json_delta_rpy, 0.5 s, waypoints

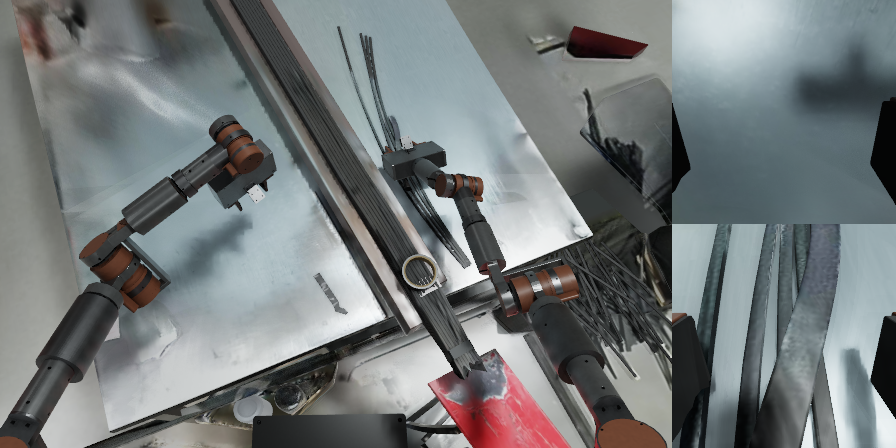R 808 -207 30, 72 25 -65, 30 -95 -3, 59. L 597 168 198, 0 -1 -100, -64 77 -1, 66. Camera 72 -30 1315, 37 0 -93, -2 -100 -1

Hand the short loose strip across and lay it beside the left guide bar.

{"right": {"position": {"x": 0.2, "y": 0.8, "z": 1.3}, "grip": 0.08}, "left": {"position": {"x": 0.2, "y": 0.1, "z": 0.3}, "rotation": {"roll": 0.0, "pitch": -0.1, "yaw": 0.0}, "grip": 0.91}}
